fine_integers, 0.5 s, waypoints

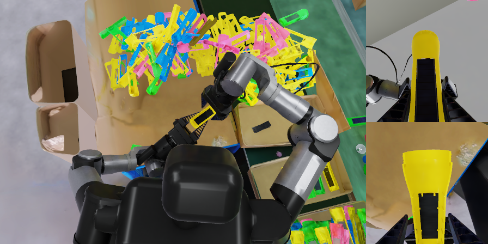R 381 -70 280, -1 19 -98, -74 -66 -12, 56. L 362 -49 266, 58 -70 42, 73 67 12, 41. Camera 12 13 1231, 32 1 -95, 6 -100 1
38054,-7034,27964,-27127,12012,1293,5577,36167,-4919,26633,5656,10141,-6667,4104

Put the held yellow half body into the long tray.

38028,-6940,27345,-27168,11967,1307,5702,36167,-4919,26634,5659,10145,-6668,3074
